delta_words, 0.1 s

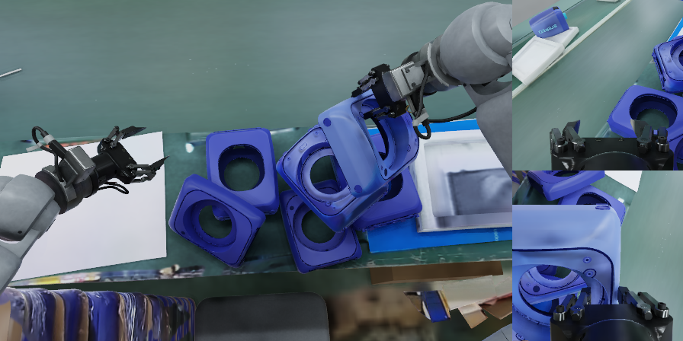R 194 705 364, -30 93 18, -44 -31 84, 34. L -208 768 315, 47 64 61, 64 22 -73, 74. Camera 1045, 0 95 32, 100 0 0

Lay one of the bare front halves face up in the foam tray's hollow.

R right 33 down 2 away 3 tipnear 1 cw 3 tipright 3 close 34 L right 22 down 5 near 4 cw 6 tipleft 2 close 1
